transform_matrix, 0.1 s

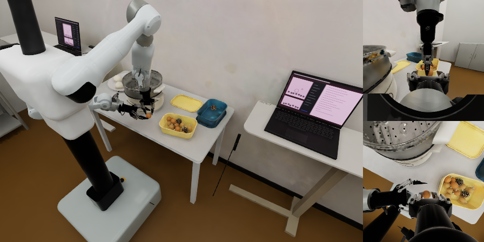R 393 -135 124, 0 0 -100, 52 -85 0, 40. L 390 -131 121, 51 -80 -31, -84 -54 1, 86. Camera -252 -836 913, 61 42 -68, 57 -82 0
right matrix: 0.854 0.521 -0.001 0.393 0.521 -0.854 -0.004 -0.135 -0.003 0.003 -1.000 0.124; gripper: 0.040
left matrix: 0.170 -0.845 0.508 0.390 -0.257 -0.535 -0.805 -0.131 0.951 0.007 -0.308 0.121; gripper: 0.086

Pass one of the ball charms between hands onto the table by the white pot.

right matrix: 0.851 0.524 -0.002 0.391 0.524 -0.851 -0.005 -0.131 -0.004 0.003 -1.000 0.124; gripper: 0.024
left matrix: 0.165 -0.845 0.509 0.393 -0.260 -0.535 -0.804 -0.133 0.951 0.001 -0.308 0.121
